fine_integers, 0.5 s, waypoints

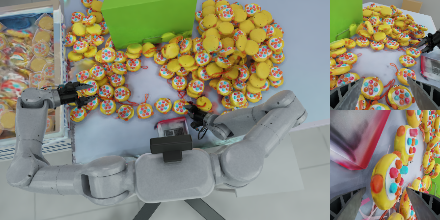R 338 -118 36, 60 58 -55, 43 35 83, 54. L 409 322 226, 30 -83 -47, -90 -41 15, 60. Camera -35 20 1224, 31 -2 -95, -10 -100 -1
33791,-11798,3569,10341,22750,12450,5411,40854,32194,22612,19358,-11212,10341,5968

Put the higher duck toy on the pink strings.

30859,-14744,8517,10390,22694,12472,5426,40849,32174,22609,19344,-11200,10361,5976
